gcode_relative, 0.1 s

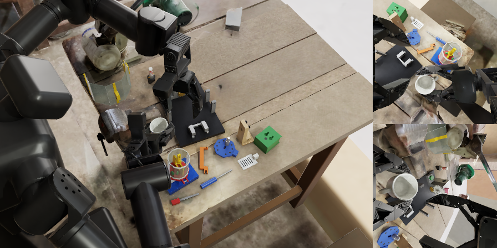R 385 16 112, 63 59 -50, 75 -63 21, 60. L 451 -12 172, -6 -23 -97, -61 78 -15, 84. Camera 103 -640 1211, 27 47 -84, 87 -49 0

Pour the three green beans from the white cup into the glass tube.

T1 G91 G1 X2.5 Y4.7 Z-12.9 A2.1 B2.3 C-1.3 S19.6
T2 G91 G1 X0.0 Y0.0 Z0.0 A0.0 B0.0 C0.0 S84.5
